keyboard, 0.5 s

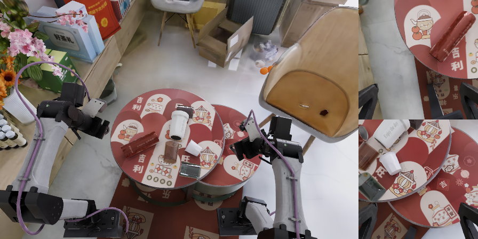R 254 743 372, -36 78 51, 87 8 48, 90. L -309 707 418, 10 93 35, 93 4 -37, 90. Camera 975, 1 84 54, 100 -2 0

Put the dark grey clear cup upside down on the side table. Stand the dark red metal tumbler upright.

R> a76 f101 s36 i12 q34 j8 L> d91 f64 w23 k10 e27 j5
